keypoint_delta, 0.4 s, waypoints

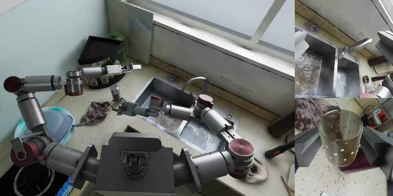R -203 1066 624, -73 51 46, 7 -62 79, 47. L -47 778 695, 78 41 47, 59 -73 -35, 82. Camera 1200, 2 84 54, 100 -2 0

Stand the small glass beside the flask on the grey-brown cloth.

R488562490481477480516556470 L500500500503496498498503501
